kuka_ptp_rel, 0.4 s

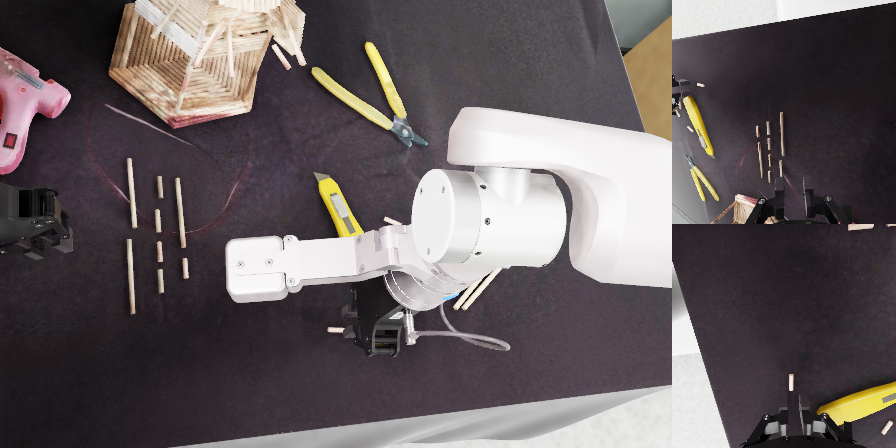R joints 81 33 -107 -105 46 68 26, 323 -91 37, 0 0 -100, 100 -6 0, 12. L joints -87 61 110 -93 37 -50 -16, 386 176 89, 0 -57 -82, 0 82 -57, 18. Camera 159 184 709, 34 -35 -87, -13 -94 32

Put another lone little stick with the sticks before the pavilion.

R: PTP_REL {A1 -0.20, A2 0.14, A3 -0.09, A4 -0.03, A5 -0.65, A6 -0.80, A7 0.55}
R: GRIP(10.7)
L: GRIP(18.3)
